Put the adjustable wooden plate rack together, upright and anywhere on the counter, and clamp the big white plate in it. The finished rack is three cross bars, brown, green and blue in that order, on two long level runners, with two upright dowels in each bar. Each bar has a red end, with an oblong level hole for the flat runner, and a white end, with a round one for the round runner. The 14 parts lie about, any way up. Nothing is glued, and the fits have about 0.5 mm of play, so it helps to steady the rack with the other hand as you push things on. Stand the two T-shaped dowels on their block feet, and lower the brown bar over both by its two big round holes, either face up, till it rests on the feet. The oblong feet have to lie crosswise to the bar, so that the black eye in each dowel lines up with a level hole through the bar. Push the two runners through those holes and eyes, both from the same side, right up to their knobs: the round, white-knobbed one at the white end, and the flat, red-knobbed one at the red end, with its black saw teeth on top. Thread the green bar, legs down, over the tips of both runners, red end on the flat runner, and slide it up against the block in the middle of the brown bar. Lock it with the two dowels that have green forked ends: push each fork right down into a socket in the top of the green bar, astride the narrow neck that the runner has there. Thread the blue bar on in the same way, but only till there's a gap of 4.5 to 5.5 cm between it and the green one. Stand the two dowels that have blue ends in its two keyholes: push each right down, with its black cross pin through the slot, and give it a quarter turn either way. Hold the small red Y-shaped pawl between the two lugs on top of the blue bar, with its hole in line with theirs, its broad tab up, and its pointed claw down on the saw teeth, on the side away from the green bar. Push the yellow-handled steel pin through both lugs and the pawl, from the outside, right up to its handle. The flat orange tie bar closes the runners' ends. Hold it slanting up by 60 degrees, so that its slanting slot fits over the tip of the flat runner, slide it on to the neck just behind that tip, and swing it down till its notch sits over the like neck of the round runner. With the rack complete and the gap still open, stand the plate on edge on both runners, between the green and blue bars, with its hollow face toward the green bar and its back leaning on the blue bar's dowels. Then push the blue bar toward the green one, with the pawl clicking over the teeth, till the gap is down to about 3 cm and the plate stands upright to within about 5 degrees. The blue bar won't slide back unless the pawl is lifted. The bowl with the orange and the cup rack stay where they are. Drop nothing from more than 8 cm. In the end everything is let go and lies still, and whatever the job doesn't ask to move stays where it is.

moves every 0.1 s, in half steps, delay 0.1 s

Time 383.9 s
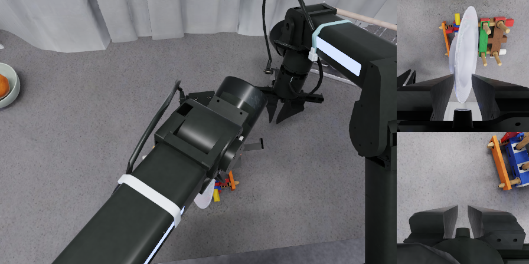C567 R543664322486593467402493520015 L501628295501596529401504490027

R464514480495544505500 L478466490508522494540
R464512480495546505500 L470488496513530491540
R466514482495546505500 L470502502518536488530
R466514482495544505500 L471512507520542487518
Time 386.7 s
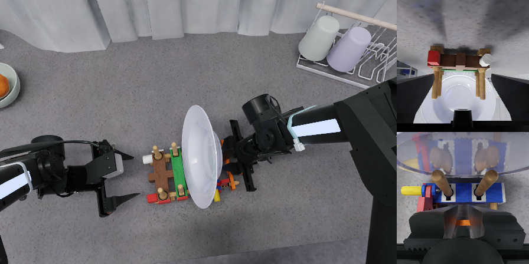C567 R511681300446584492485500599015 L461674292581555519476501597088

R500504500 L509520498505508491500
R502504501 L511518497502506492500
R502504501 L511514497502506492500
R502504501 L511504499502504492500
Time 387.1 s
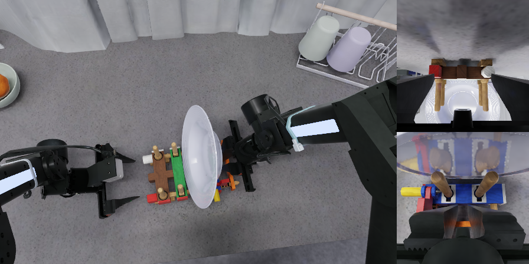C567 R510681300446584492485500599015 L461679292583554517481498598088

R502504499 L513500497500502492500
L517502498498500491500
L519506497498500491500
L517502498500500494500
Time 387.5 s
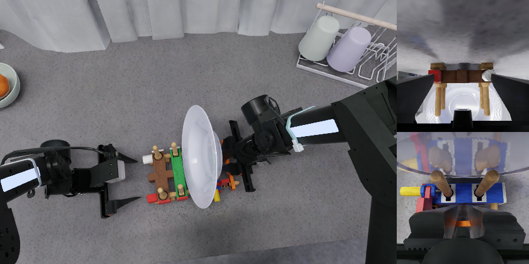C567 R511681300446584492485500599015 L463681293583553517482497598088

L515498498498500493500
L516498496498500493500
L514496495496500493500
L511496497498498493500
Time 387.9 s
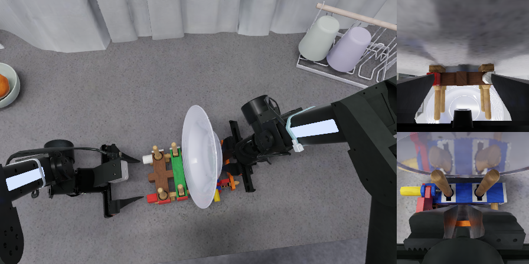C567 R511681300446584492485500599015 L464682293583553517482496598088

L510494494496498493500
L510494494498500493500
L509492496498500493500
L509492496498500493500
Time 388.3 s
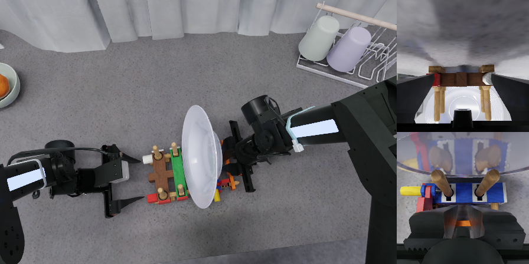C567 R511681300446584492485500599015 L464682293583552517482497598088

L507494496
L503498497
hold
hold
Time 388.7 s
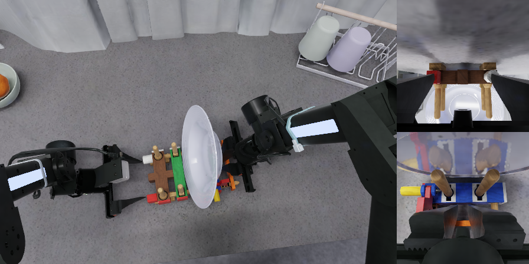C567 R511681300446584492486500599015 L465681293584551517482498598088

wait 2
R496500501
R494500500
R488500499
R484498498
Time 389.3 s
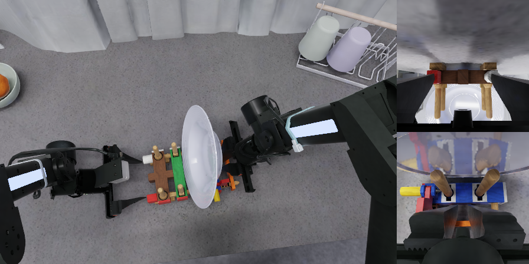C567 R510682300446584492486500599015 L465681292585551517482498598088

R480498497
R476496497
R474494497
R472492496500498506500
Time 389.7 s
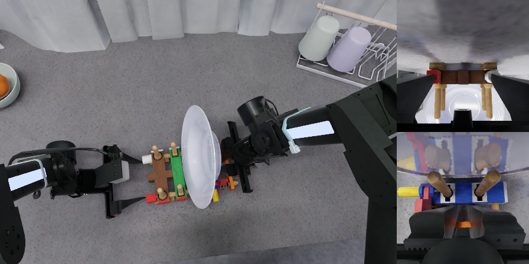C567 R509682300448585493487500599015 L465681292585551517482498598088

R472492496500498506500
R472492496500496508500
R476492496500496508500
R480490497500496508500
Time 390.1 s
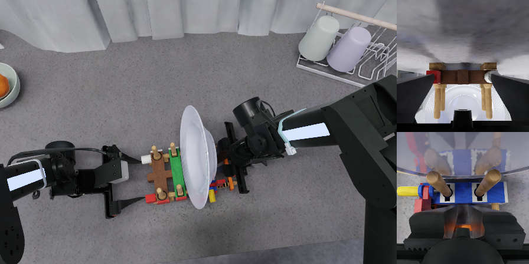C567 R508683299449586493488500599015 L465681292584551517481498598089

R480490497500496508500
R480490497500496508500
R480490497500496508500
R482490497500496508500
R484490498500498508500
R486490498500498508500
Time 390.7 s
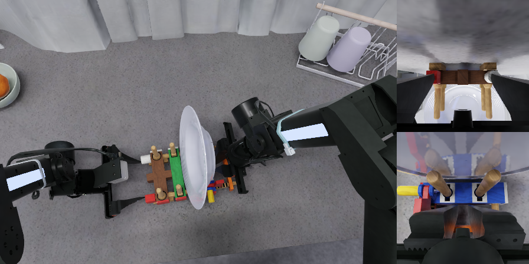C567 R507683299448585493487500599015 L464681293584551517481498598089

R490492499500498506500
hold
R508502502
R510504503
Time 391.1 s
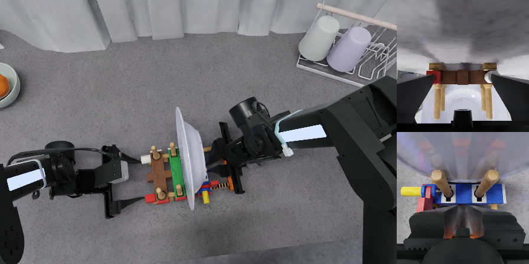C567 R504681298444583492485500599015 L464681292584551517481498598089

R508504502
R508504500
R508504500
R508506502
R508506502
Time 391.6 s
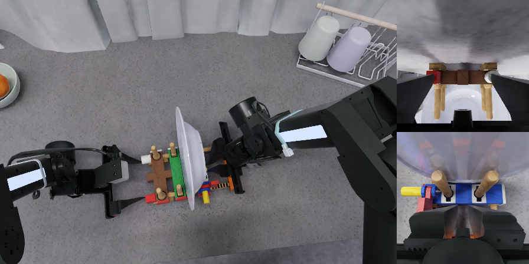C567 R504681299445583492485499599015 L465681292584551517482498598089

R506504502
R504504499
R504502501
hold
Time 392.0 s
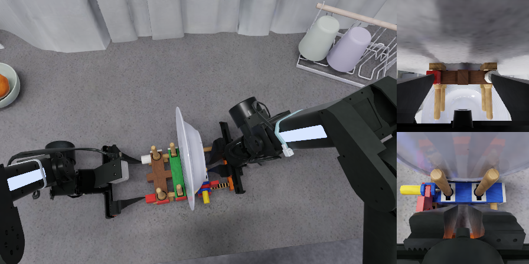C567 R505681299446584493485499599015 L465681292584551517482498598089

hold
hold
hold
R504488499 L494488498
R510476501 L488478499
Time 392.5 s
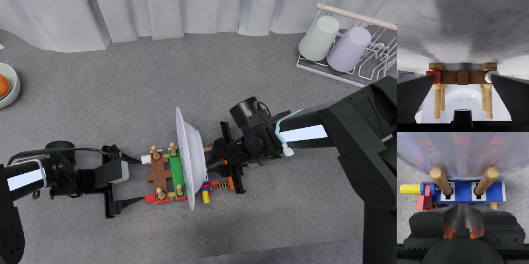C567 R505681299446584492485500599015 L465681292585551517482498598089

R522458504 L472464494
R531448507 L455458496
R546442505 L438454491
R557440503 L431450487
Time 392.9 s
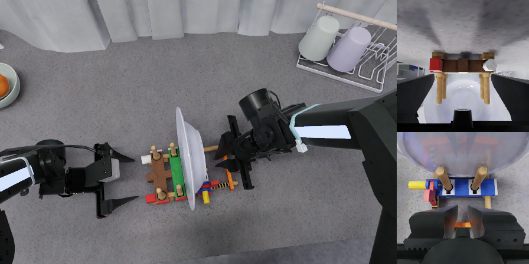C567 R511672301446584494486499599015 L459673292586549517481499598089

R565444504 L430452483498500506500
R566448502 L433456481498502508500
R553456502 L445466481496504507500
R539464500 L455474481496504505500
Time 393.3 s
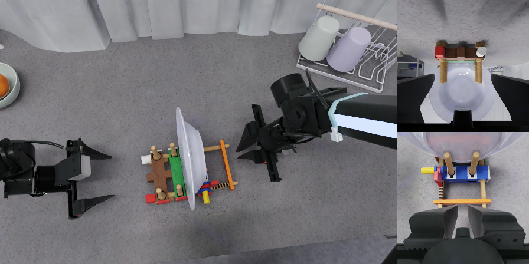C567 R524663302446584493487499599015 L448664291585549518480498598089

R519478497 L473488484496502505500
R505490497 L484498489498502506500
R496494499 L490504493498502506500
R496494501 L491504493498502506500
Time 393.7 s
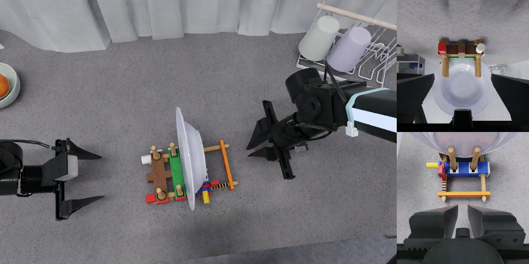C567 R527661302446584493486500599015 L445662290586548518480498598089

R496494501 L491504493496502505500
R496494501 L491504493496502505500
R498496501 L493502494
L495502496
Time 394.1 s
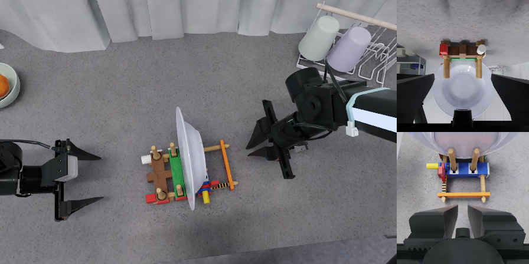C567 R526660302446584493486499599015 L445663289585550517481499598089

hold
hold
hold
R498500499500500500540
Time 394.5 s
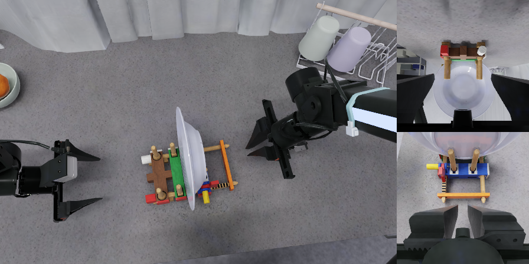C567 R526660302446584493485499599015 L444663289585551516481499598089

R498500499500500500540
R500500500500500500540
R502500501500500500540
R500500500500500500530
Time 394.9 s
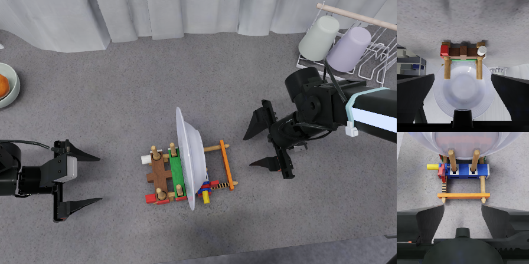C567 R526660302446584492485499599075 L444663289585551516481499598089

R500500500500500500514
hold
hold
hold
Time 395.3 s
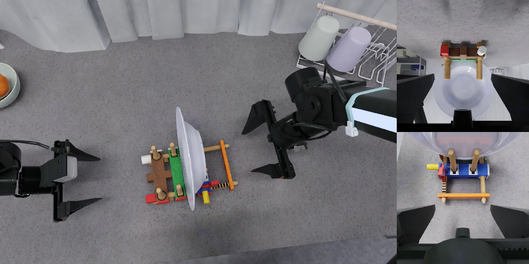C567 R526660302446584492485499599089 L444663289585551516481499598089

hold
hold
hold
hold
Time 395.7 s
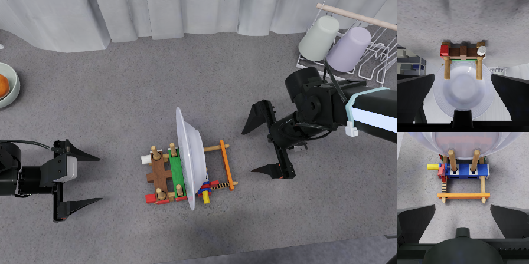C567 R526660302446584492485499599089 L444663289585551516481499598089

hold
hold
hold
hold
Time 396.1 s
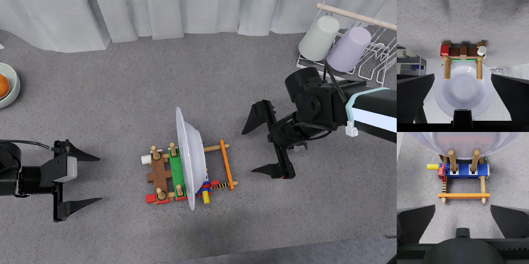C567 R526660302446584492485499599089 L444663289585551516481499598089

hold
hold
hold
hold
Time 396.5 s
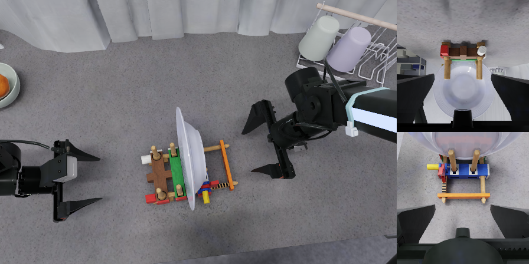C567 R526660302446584492485499599089 L444663289585551516481499598089

done
